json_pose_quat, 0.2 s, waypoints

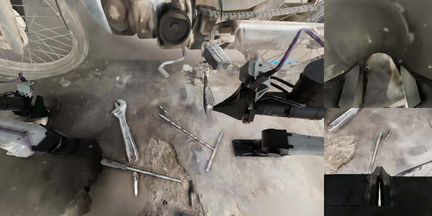R 87 -158 234, 31 84 -44, 94 -35 0, 0. L 164 605 17, 42 -11 -90, -26 -97 0, 70. Camera -82 12 568, 45 0 -90, 1 -100 1
{"right": {"position": [0.087, -0.158, 0.234], "rotation": [0.300, -0.698, -0.484, -0.433], "gripper": 0.000}, "left": {"position": [0.164, 0.605, 0.017], "rotation": [0.030, 0.966, -0.126, 0.222], "gripper": 0.070}}

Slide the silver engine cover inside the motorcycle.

{"left": {"position": [0.162, 0.605, 0.014], "rotation": [0.030, 0.968, -0.122, 0.217], "gripper": 0.030}}
